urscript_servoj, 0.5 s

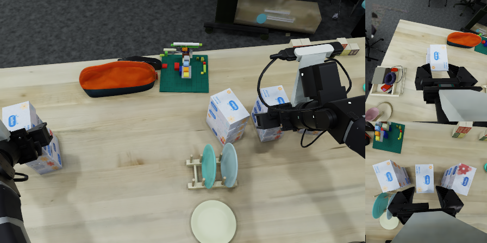R joints 7 83 61 -37 1 1, 371 -207 118, 51 5 -86, 10 -100 0, 83. L joints 34 74 60 -31 16 14, 347 419 189, 72 15 -68, 22 -97 2, 59. Camera 19 90 768, 49 -5 -87, -11 -99 0
servoj([0.1154, 1.4509, 1.0658, -0.6443, 0.0113, 0.0176]) # right
rq_move(27) # right
servoj([0.5901, 1.2948, 1.0515, -0.5324, 0.2875, 0.2436]) # left
rq_move(94) # left

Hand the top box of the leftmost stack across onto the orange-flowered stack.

servoj([0.1262, 1.3194, 1.2224, -0.8909, 0.0137, 0.0247]) # right
servoj([0.4277, 1.1800, 1.1633, -0.8398, 0.4695, 0.4612]) # left
rq_move(139) # left
